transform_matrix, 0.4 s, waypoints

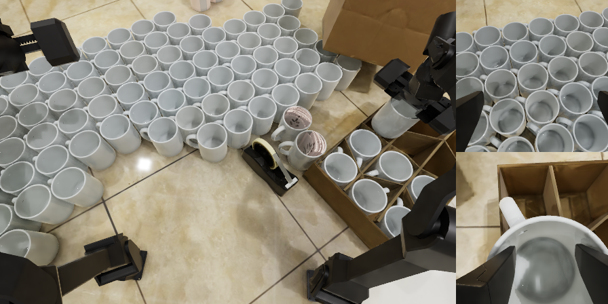R 414 -404 187, 33 -44 -83, -76 -65 3, 48. L 322 381 336, 66 32 -68, 44 -90 0, 86. Camera 32 0 642, 42 4 -91, 10 -99 1
right matrix: 0.554 -0.763 0.334 0.414 -0.625 -0.646 -0.439 -0.404 0.550 0.034 -0.834 0.187; gripper: 0.048
left matrix: 0.608 0.437 0.663 0.322 0.295 -0.900 0.322 0.381 0.737 0.000 -0.676 0.336; gripper: 0.086

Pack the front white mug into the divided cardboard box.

right matrix: 0.593 -0.755 0.280 0.416 -0.618 -0.650 -0.442 -0.398 0.516 0.089 -0.852 0.193; gripper: 0.079
left matrix: 0.606 0.441 0.662 0.322 0.299 -0.898 0.324 0.381 0.737 0.001 -0.675 0.336
